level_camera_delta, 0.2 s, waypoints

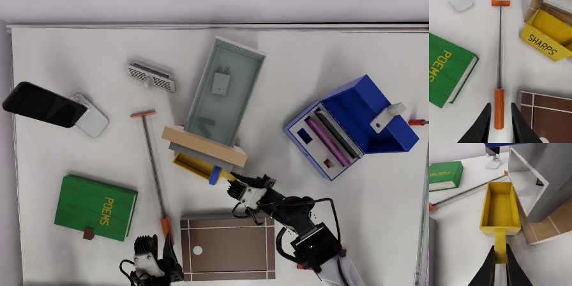R 37 568 -140, -76 53 38, 45 2 89, 16. L -142 527 -282, -10 80 59, 98 -1 18, 31. Camera 599, -2 100 -8, 100 2 0

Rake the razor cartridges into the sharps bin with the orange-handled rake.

R498496501502501501484 L495502498500500502501
